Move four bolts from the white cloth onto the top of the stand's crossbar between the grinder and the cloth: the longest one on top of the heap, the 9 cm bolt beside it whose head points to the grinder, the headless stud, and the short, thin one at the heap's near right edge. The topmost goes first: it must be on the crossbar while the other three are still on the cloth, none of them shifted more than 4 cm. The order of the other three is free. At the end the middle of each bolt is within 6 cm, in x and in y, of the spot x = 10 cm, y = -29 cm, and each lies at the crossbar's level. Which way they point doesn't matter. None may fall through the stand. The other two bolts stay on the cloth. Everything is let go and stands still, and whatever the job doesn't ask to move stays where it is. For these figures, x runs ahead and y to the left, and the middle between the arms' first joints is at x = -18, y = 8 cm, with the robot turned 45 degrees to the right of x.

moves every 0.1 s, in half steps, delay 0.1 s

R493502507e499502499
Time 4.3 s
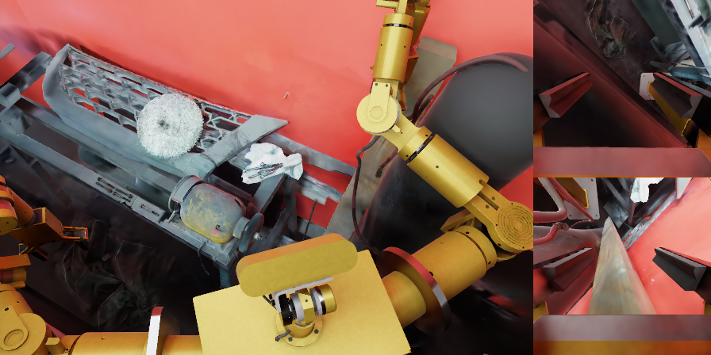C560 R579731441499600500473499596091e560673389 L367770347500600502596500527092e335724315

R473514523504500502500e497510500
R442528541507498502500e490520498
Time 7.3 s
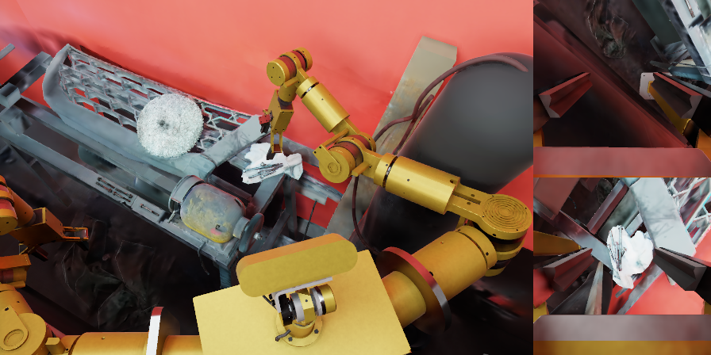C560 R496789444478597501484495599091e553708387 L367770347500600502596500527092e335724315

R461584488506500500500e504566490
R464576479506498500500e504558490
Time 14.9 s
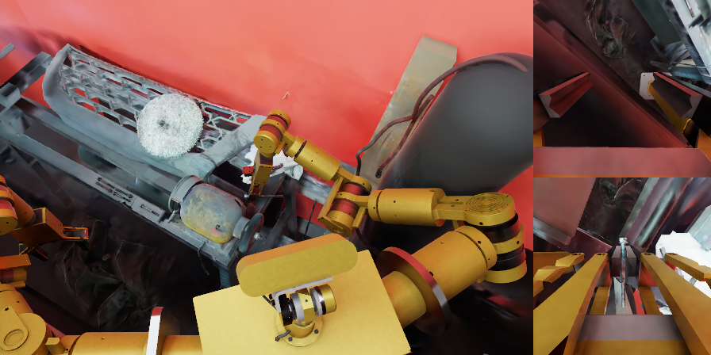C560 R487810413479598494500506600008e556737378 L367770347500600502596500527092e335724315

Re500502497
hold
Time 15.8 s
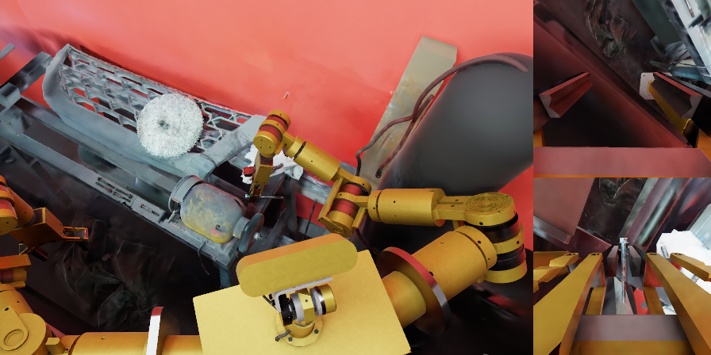C560 R487810412480598494500506600016e556737378 L367770347500600502596500527092e335724315

hold
hold
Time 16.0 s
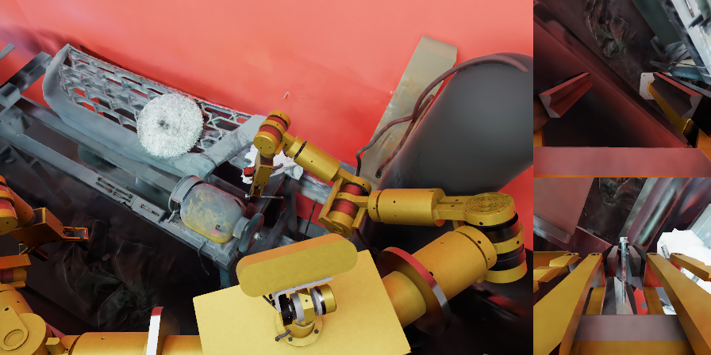C560 R488810412480598494500507600016e556738378 L367770347500600502596500527092e335724315

R500480500
R500460500
R503446511
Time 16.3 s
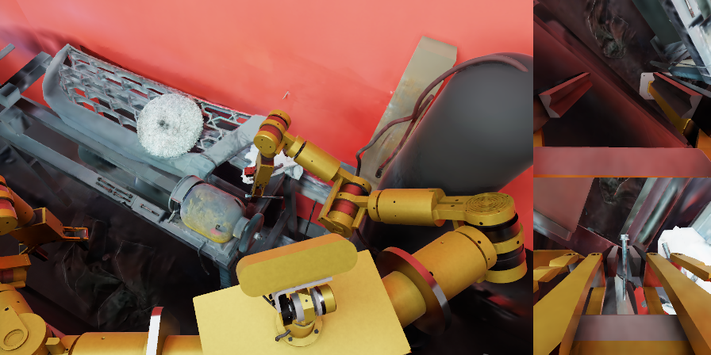C560 R489808412481598494501507600016e556736378 L367770347500600502596500527092e335724315

R506436524
R505460520
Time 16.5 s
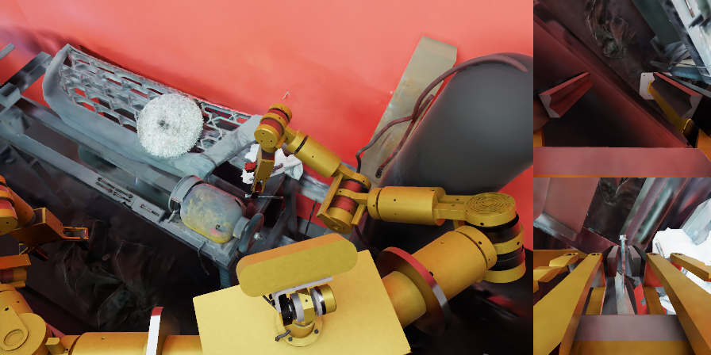C560 R489800414480598494500507600016e555733380 L367770347500600502596500527092e335724315

R500486508e507494513
hold
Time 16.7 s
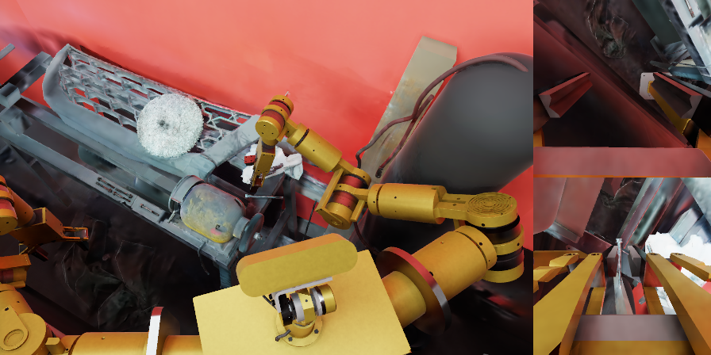C560 R489799415480598493500507600016e556732381 L367770347500600502596500527092e335724315

R504502504
hold
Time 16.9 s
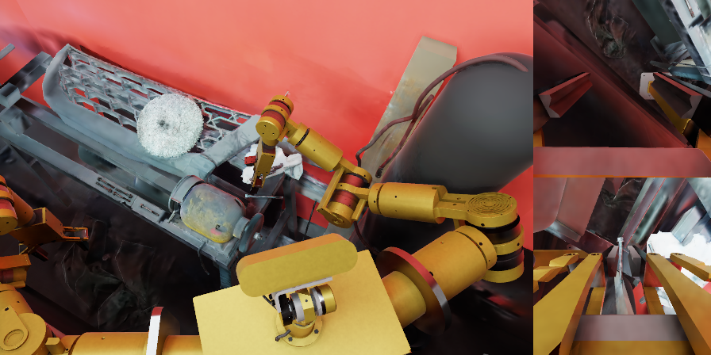C560 R489799415480598493500507600016e556732382 L367770347500600502596500527092e335724315

hold
hold
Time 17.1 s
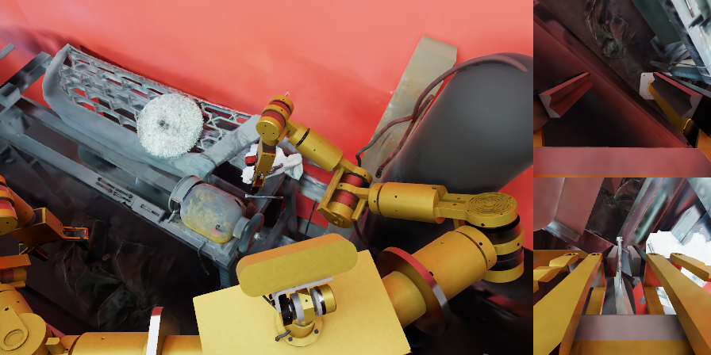C560 R490799415480598493500507600016e556732382 L367770347500600502596500527092e335724315

hold
R503500511e500494503
R512500539504498499500e496482507
R524502566509494495500e494468511
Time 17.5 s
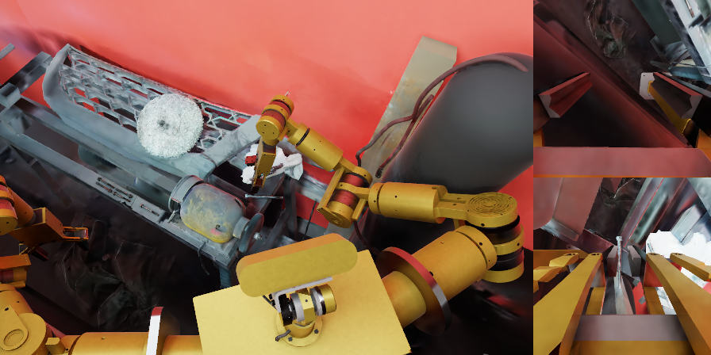C560 R491800418481598495499505600016e556731382 L367770347500600502596500527092e335724315

R530502579509490495500e490454515
R538502577509486492500e488446514
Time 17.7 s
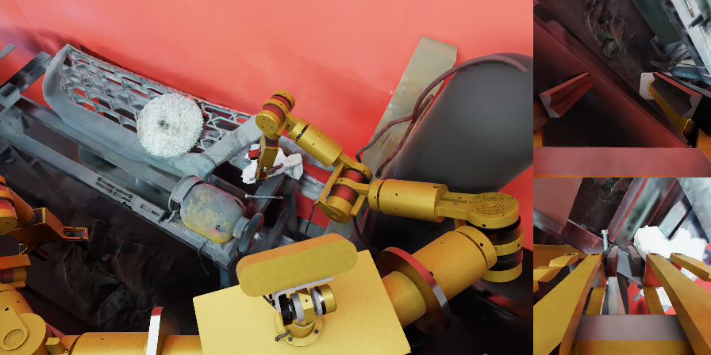C560 R495801428483599498495501600016e555727384 L367770347500600502596500527092e335724315

R537502562506482492500e488442514
R530500543504478493500e490446510
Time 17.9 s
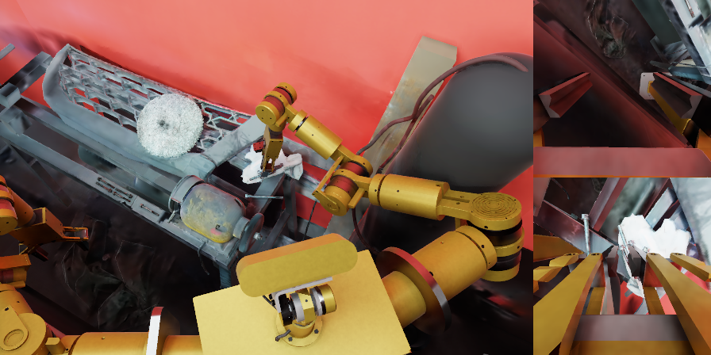C560 R499802435487599499488499599016e554721385 L367770347500600502596500527092e335724315

R523500527503482494500e493456507
R511498512502488496500e496472504
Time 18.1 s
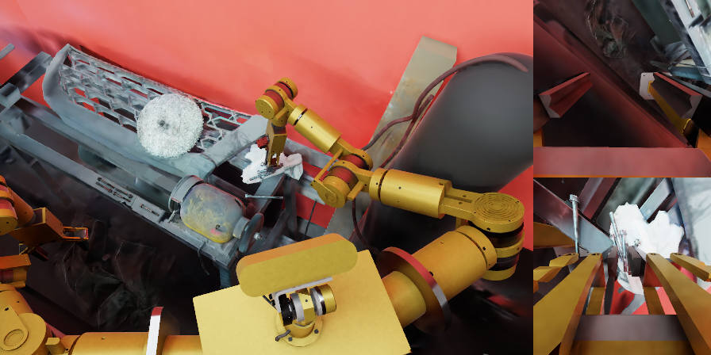C560 R502802438489599500481498598016e554717386 L367770347500600502596500527092e335724315

R501496504e498486504
hold
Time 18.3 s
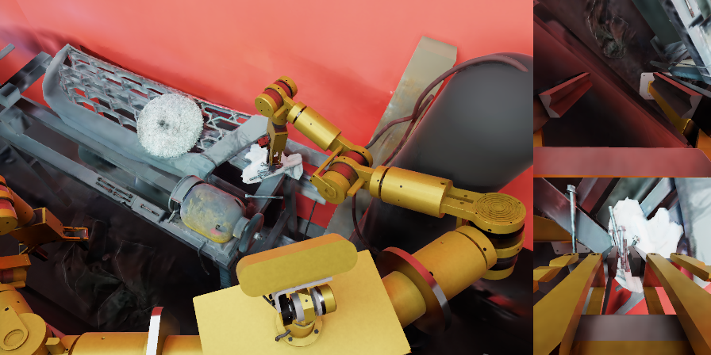C560 R502802438490600500478498598016e553715386 L367770347500600502596500527092e335724315

hold
hold
